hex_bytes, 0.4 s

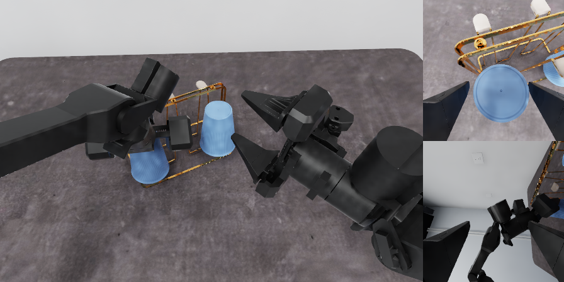R 45 319 314, -77 -13 62, -10 99 8, 86. L -136 496 424, -9 83 54, 99 1 15, 86. Camera 623, 0 76 66, 100 0 0

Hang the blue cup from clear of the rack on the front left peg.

8008008008008008000118057F960E8088007F200A
